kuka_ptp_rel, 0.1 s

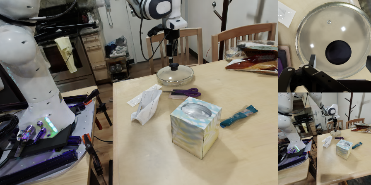R joints 27 30 -5 -109 4 139 52, 584 238 113, -1 0 -100, 53 85 0, 88. Camera 316 -590 478, 5 85 -53, 97 -17 -17

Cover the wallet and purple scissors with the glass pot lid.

PTP_REL {A1 -0.03, A2 0.26, A3 0.02, A4 -0.02, A5 0.04, A6 0.28, A7 -0.04}
GRIP(88.2)
